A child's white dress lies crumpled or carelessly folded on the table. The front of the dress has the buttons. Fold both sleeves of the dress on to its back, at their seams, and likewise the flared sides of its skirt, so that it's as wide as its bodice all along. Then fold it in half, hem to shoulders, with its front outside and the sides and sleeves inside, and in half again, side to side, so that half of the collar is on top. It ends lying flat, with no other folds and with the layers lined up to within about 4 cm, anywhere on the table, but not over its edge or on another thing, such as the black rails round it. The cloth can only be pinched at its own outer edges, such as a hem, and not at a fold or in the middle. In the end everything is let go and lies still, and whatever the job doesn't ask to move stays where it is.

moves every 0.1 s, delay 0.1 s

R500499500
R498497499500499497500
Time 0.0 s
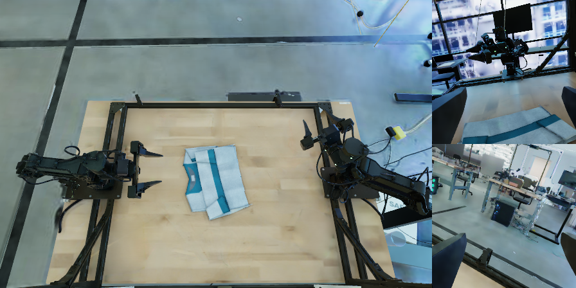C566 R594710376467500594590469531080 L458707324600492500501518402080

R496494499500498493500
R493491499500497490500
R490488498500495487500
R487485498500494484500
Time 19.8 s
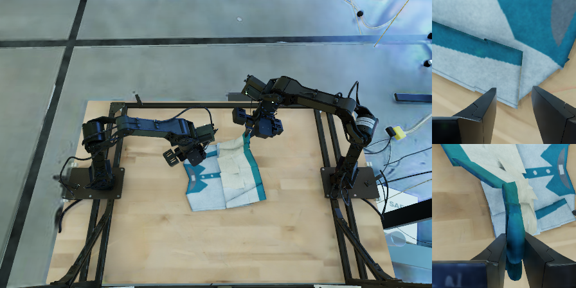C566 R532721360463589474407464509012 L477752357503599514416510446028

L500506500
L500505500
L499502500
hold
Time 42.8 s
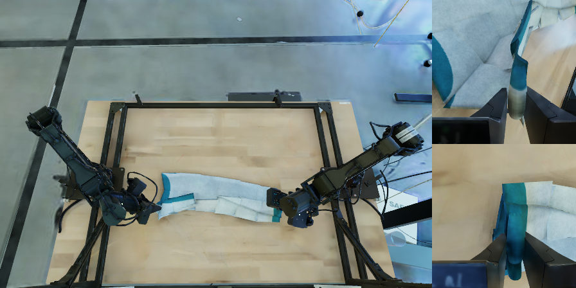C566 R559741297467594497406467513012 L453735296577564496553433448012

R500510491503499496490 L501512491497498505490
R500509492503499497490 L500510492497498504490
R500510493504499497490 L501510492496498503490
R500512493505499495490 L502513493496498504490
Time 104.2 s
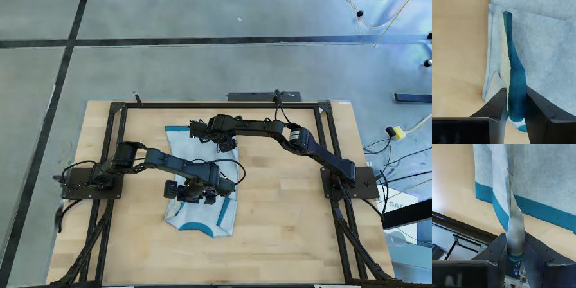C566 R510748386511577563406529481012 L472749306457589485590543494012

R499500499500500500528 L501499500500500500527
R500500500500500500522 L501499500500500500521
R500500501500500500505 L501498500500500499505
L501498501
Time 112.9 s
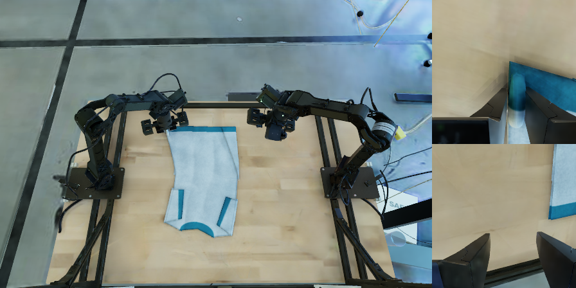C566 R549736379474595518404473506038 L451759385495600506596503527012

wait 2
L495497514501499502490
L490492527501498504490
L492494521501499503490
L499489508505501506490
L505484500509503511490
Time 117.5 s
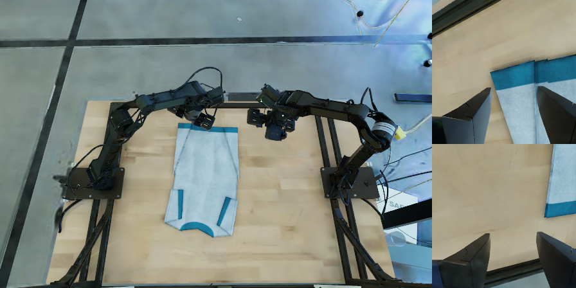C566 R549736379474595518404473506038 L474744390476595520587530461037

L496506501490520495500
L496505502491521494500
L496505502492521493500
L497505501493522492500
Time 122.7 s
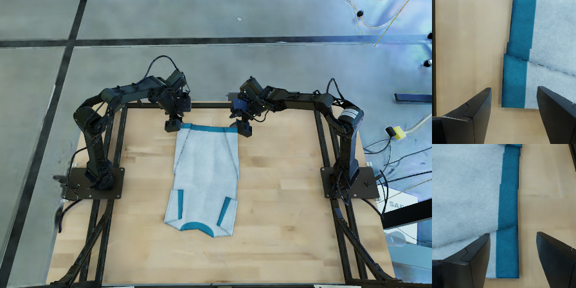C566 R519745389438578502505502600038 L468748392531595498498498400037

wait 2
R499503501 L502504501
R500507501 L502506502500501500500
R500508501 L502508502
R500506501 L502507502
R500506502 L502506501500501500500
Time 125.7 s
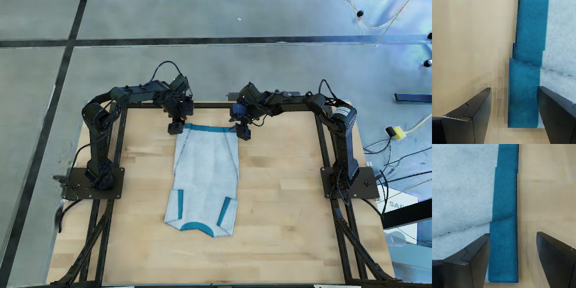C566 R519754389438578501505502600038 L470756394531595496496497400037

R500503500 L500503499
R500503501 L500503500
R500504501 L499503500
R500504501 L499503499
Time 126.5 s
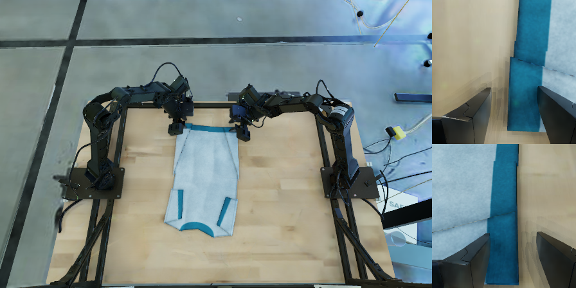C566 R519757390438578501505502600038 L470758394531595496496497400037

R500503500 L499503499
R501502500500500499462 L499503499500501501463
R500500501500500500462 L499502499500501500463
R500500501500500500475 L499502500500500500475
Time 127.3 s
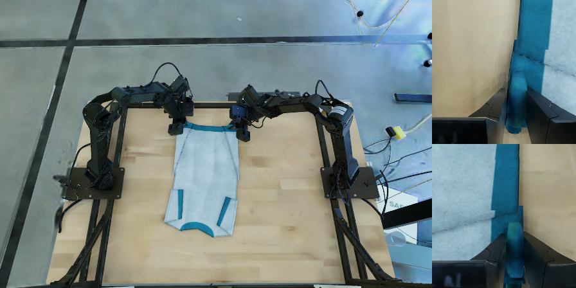C566 R519758390438579502505502600012 L470758394532595497495499400013

hold
L499502499
hold
L499501499
L499501499
hold
R500494498 L500496498
R500489497 L499490496
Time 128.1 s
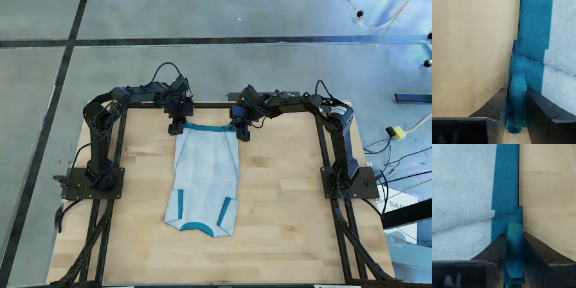C566 R519758389438579501505502600012 L470758394532595497495498400013

R500485496 L500486496500501500490
R499484497500501500490 L501483498
R498483497 L501483499
R499484497 L500484497
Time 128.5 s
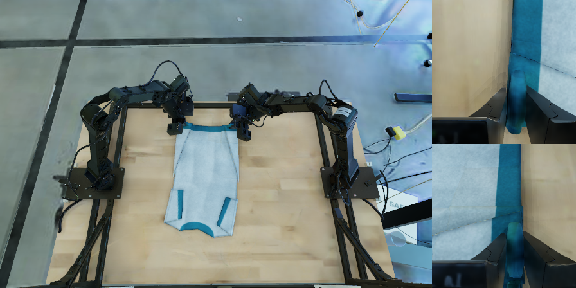C566 R519753388439579501505502600012 L470754392530595495494497400013

R499484497 L500484497
R499484498 L501483498
R499489499 L501488500
R499490496 L501489497
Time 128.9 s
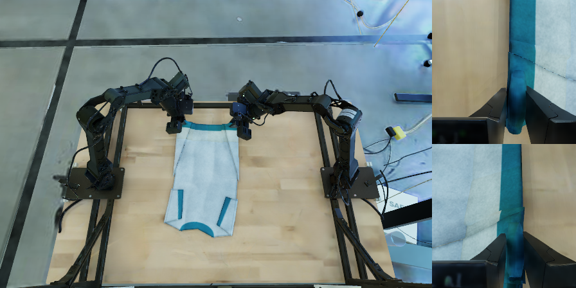C566 R519748387439579501505502600012 L470749391530595495494497400012

R499489493 L500489494
R499487491500501501490 L500487491
R499487491 L499487491501501499490
R499487491 L499486492
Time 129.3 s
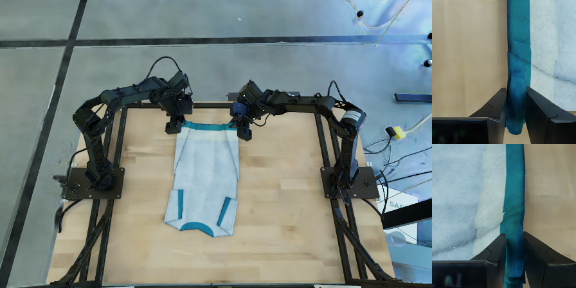C566 R519744384438579502506502600012 L470745388531595496494497400012

R499487492 L499486492
R498487491 L500487492
R499486492500501500490 L500487492
R499491494 L500491495
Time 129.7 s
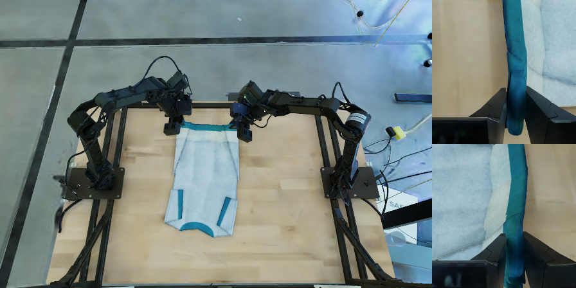C566 R518739380439579502506502600012 L469740385531595496493498400012

R499491495 L500492494
R499491491 L499490492
R498488489 L499489490
R498489489 L499489489
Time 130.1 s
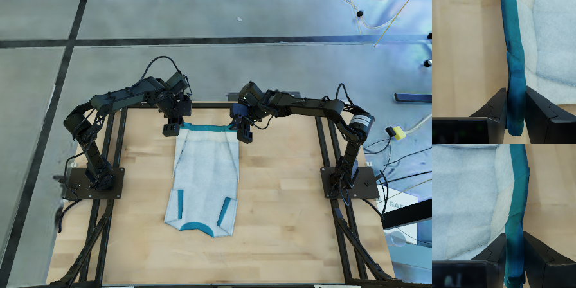C566 R518736377439579502507502600012 L469737382531595496493498400012

R499489489500501501490 L500489489500501500490
R499489489 L499489489
R499489489 L499489489
R499490489 L499489490
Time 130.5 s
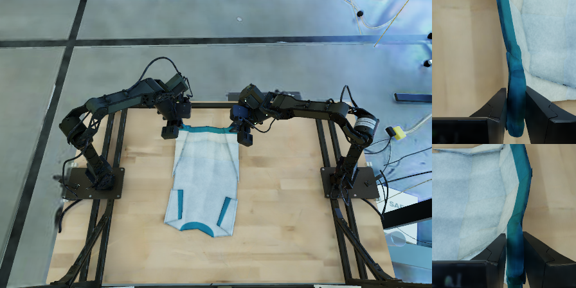C566 R518732373438579503507502600012 L469733377530595496492498400012

R499492493 L499493493
R498491493501501500490 L500492493
R498490492 L500490491
R499488490 L499488490
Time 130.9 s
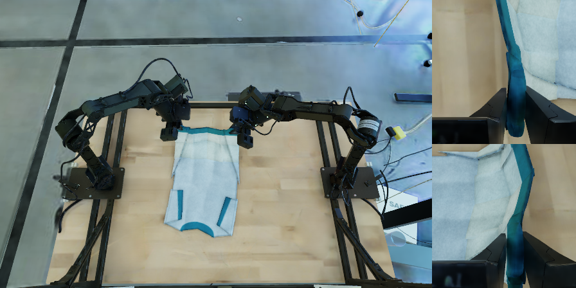C566 R517729369439579503508502600012 L469730374530595496492498400012

R499489489 L500488490500501499490
R499488490 L499488490
R498488490 L499488490
R498487490 L499488489
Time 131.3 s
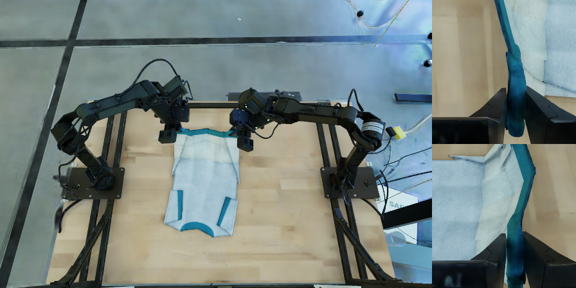C566 R517725365439579504508501600012 L469726369531595495491498400012

R499488489500501501490 L500488490
R499491493 L500491494
R499492494 L500491494
R499490493501501500490 L500489492501501500490
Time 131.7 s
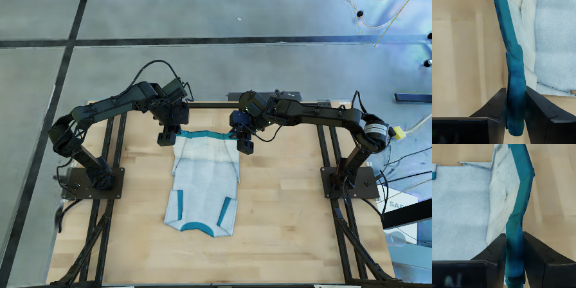C566 R516721361439579504509501600012 L469723366531595495491498400012

R499488490 L500487491
R498486489 L499487491502500499490
R499487490501501501490 L499487491
R499487490 L499488490
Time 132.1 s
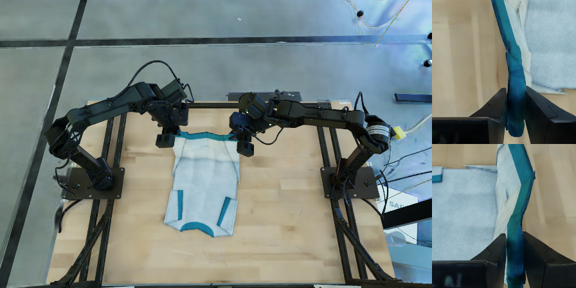C566 R516717357439579506509500600012 L468719362530595497490500400012

R498487491501500500490 L499488490501501500490
R498488490 L499488490
R499491494501500500490 L500491494
R499493493502501501490 L500492493501500499490
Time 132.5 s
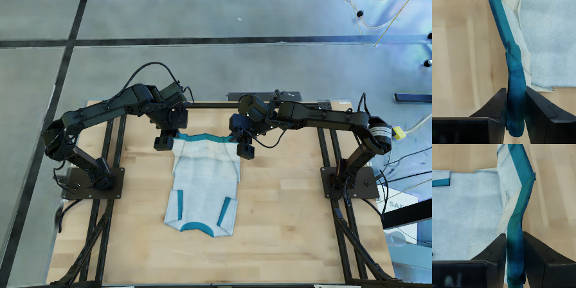C566 R516713353440579506509499600012 L468715358530595497489501401012

R499491491 L500491491502500499490
R499490488502501500490 L499490488
R499490488 L499490488502500499490
R499490488 L499489488
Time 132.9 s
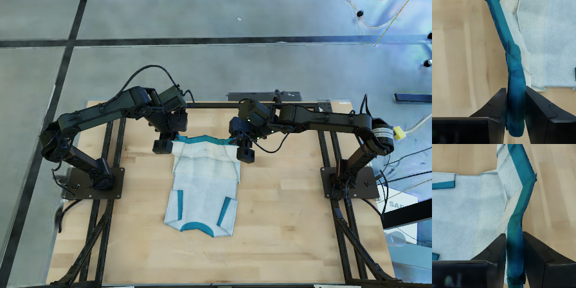C566 R515710350440579509510496599012 L468712354530595499489503401012

R498490488502500501490 L499490488502500499490
R498490488 L499490489502500499490
R499490489502501500490 L499490489
R499493493 L500493493
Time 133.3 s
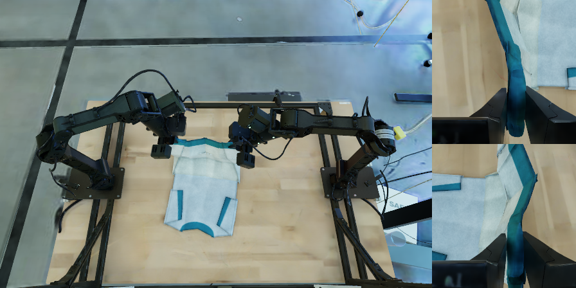C566 R515707345440579511510494599012 L468709350531595502489505401012

R499495492502501500490 L500495492502500499490
R498495489503500501490 L499496489504500499490
R499496486503500500490 L498496486504500499490
R499496486503501500490 L498496487503500499490
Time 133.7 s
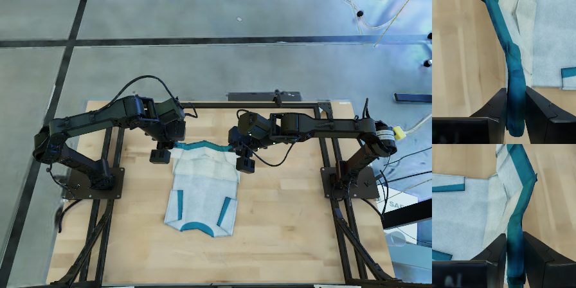C566 R514705340440579514510491599012 L468707345531595505488509401012

R499495487503501500490 L499495487503500499490
R498496486503501500490 L499496486503500499490
R498496486503501500490 L498496486504500499490
R499496486503500500490 L498497486504501500490
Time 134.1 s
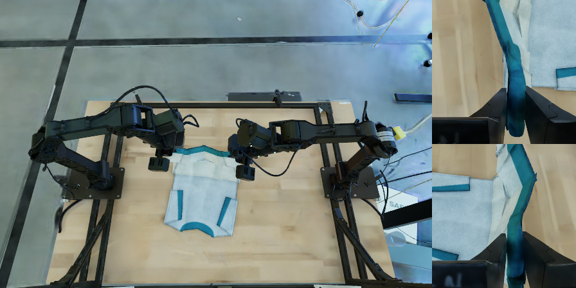C566 R514704335441579518511486598012 L468706340532594509488513402012

R499497492 L499497492
R499499491503500501490 L500499492502500499490
R498501488504501501490 L499501489503500499490
R498502486504501500490 L499502486504500499490
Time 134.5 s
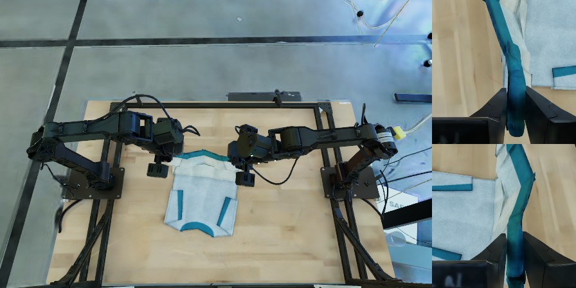C566 R514704330441578521511482598012 L467706336532594513487518402012

R499502487504501500490 L499501487504500499490
R498502486504500500490 L499502486504500499490
R498503486504500499490 L499501486504500498490
R498502486504501499490 L499502486504500498490
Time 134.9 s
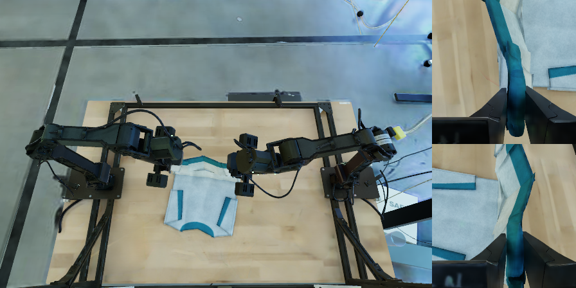C566 R513705324441577526511476596012 L467707330532593518486524404012

R499501486504501500490 L498502487505500499490
R499500491 L499500492503500499490
R499503492503500500490 L499502492503500499490
R499505490504500500490 L499505491503500499490
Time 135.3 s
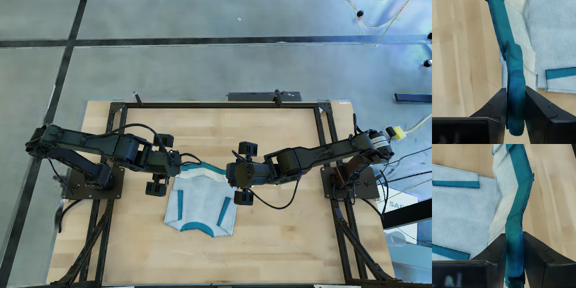C566 R513706320442576530511471595012 L467708326534591524487529405012

R499506487505500500490 L499506487504501500490
R498506488504501500490 L499506488504500499490
R498505488504501500490 L499506488505500499490
R498505487504501500490 L499506488505500499490
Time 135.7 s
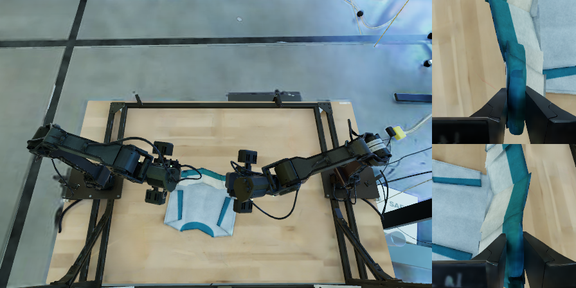C566 R512709315443574535511465593012 L466711321535589528486535407012

R499506487504500500490 L500505488504500499490
R499506488505500500490 L500506488504500499490
R499503493503501500490 L500503492
R499503493502501500490 L499504493503500499490
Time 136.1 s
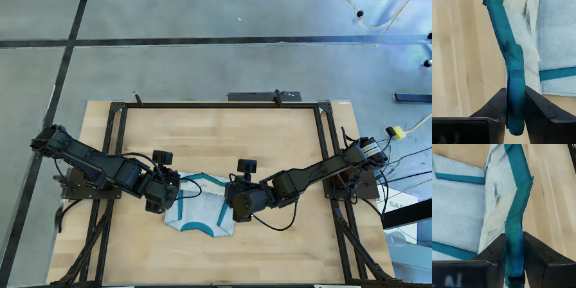C566 R512712310443572539511459591012 L466713316536587534486541410012

R499505491503501500490 L499506492503500499490
R498508488504500500490 L499508489504500499490
R498508489504500500490 L499508489504500499490
R498508489504501500490 L499508489504500499490
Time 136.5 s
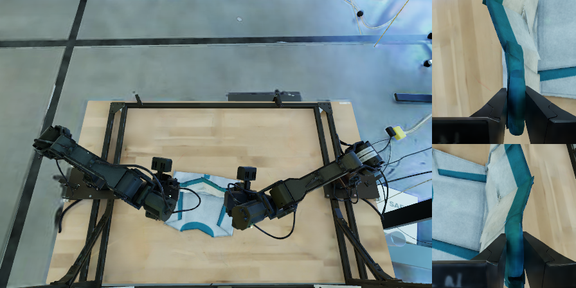C566 R512715306444571543511454588012 L466716312537585538486546412012

R499507489504501500490 L499508489504500499490
R499507489504501500490 L500508489504500499490
R498508489504500500490 L500508489504500499490
R499505493 L500505493
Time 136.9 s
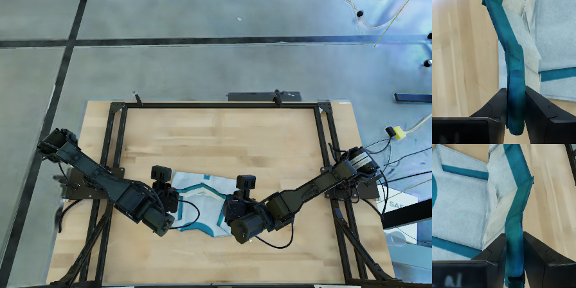C566 R512718302445568548511449585012 L466720308537582543486551415012

R499505492 L500505493502500500490
R498506491501501501490 L500507491502500500490
R499509489 L499509489503501499490
R499509489502501500490 L499509490503501499490
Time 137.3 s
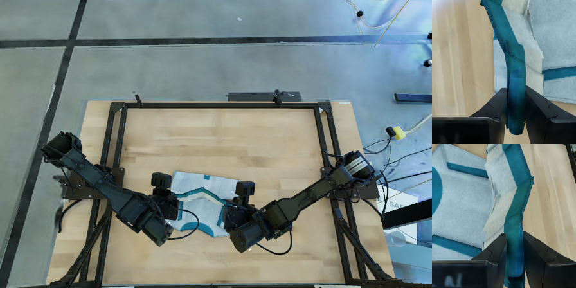C566 R511721298445567550511447584012 L465723305538580546485554417012

R499509489 L499509490503500499490
R499510490502500500490 L500509489503500499490
R498509489 L500509489503500499490
R498509490502501500490 L500508490503500499490
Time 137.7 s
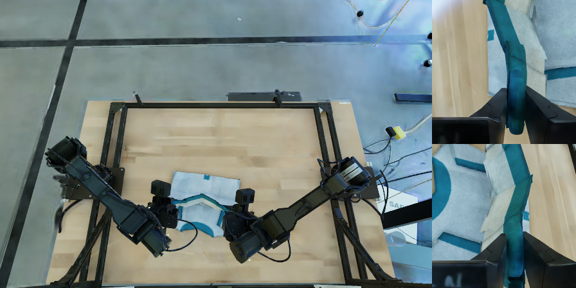C566 R511725294445566552511444582012 L465727301539578550485559420012

R498504493 L500505494
R499505494 L500506494501500499490
R499508492 L500508492502500499490
R499511491 L500510490
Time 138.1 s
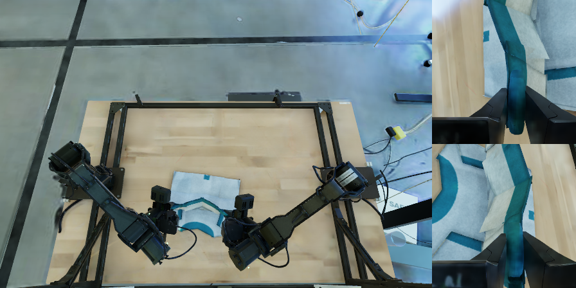C566 R511729291446565553511443581012 L465730298540576552486561422012

R499511490 L500510490502500499490
R498510490 L500510490502501500490
R498509490 L500510490502501500490
R499511491 L500510490502500499490
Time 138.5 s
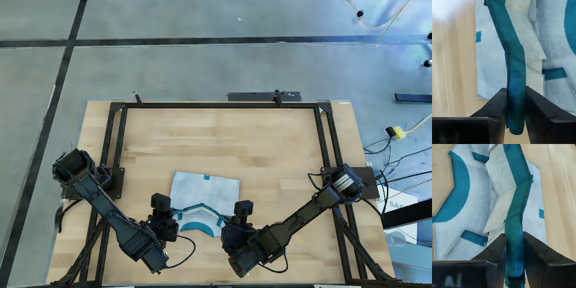C566 R511733287446565553511443581012 L465735294540574554485564425012

R499511491499501500490 L500509490502500499490
R499506494 L501505493
R499506495498501501490 L501507495501500500490
R499510494 L500510494
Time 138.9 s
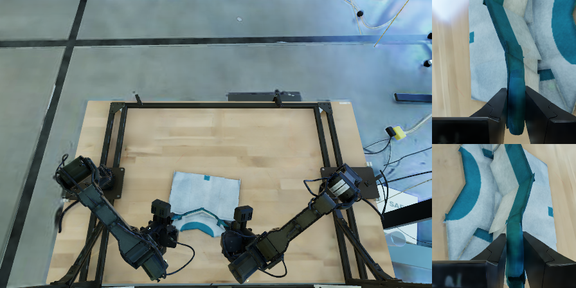C566 R511737284446565553512443582012 L465738291541572556485566426012

R499513493497500501490 L500512493501500499490
R499513492497500501490 L500513493
R499513492497500501490 L500512493501501500490
R499514493497501500490 L499513492
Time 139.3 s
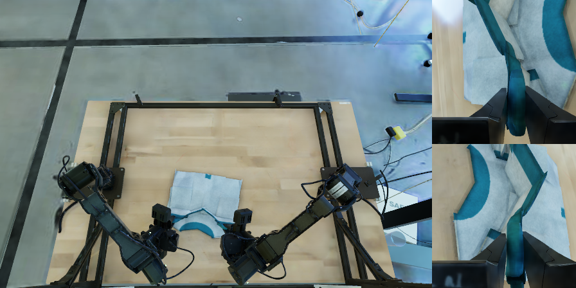C566 R510741282445566552514446583012 L465742289543570558486568428012

R499515493497501500490 L499515492
R500516493497500500490 L499515493500499500490
R501515496 L500508495
R502511498499500498528 L500503498500500500527
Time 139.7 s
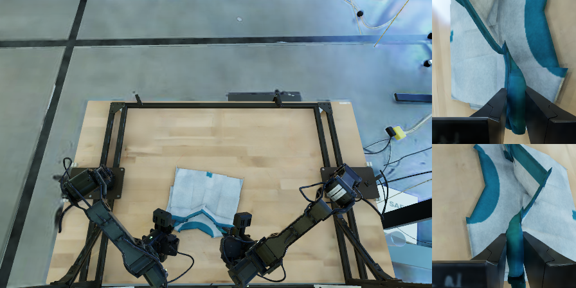C566 R509744280444566550515449585012 L464748286542569558485569429012

R502505500499500498528 L500500499500500500527
R500501500499500500522 L501500500500500500521
L501499499499500500505
hold
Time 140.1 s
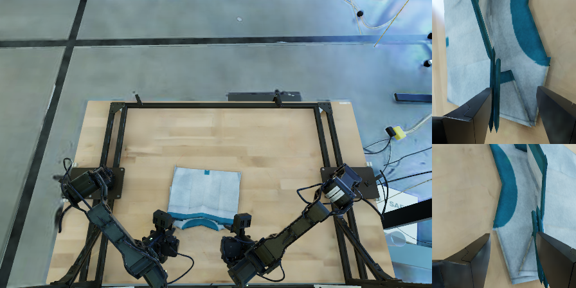C566 R510748279446568549514450585038 L464749286542569558486569429037

hold
hold
R503495497 L498495497
R506492495 L496491494
